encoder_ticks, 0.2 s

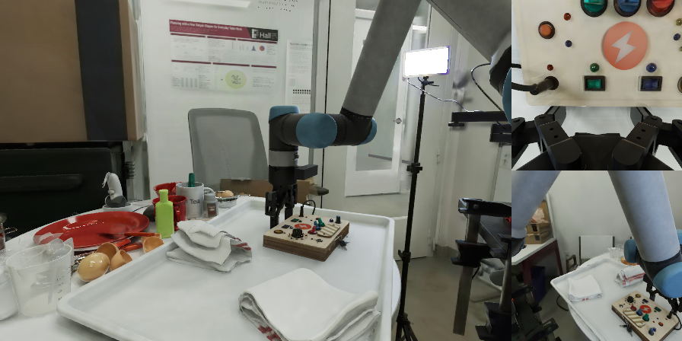R joints -219 -47 113 -156 -90 149, 512 -240 24, 0 0 -100, 14 99 0, 76. Camera 270 493 296, 39 -90 -17, -92 -40 0
-442,1518,3333,271,1024,3746,76

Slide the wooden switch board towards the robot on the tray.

-456,1504,3359,258,1024,3761,76
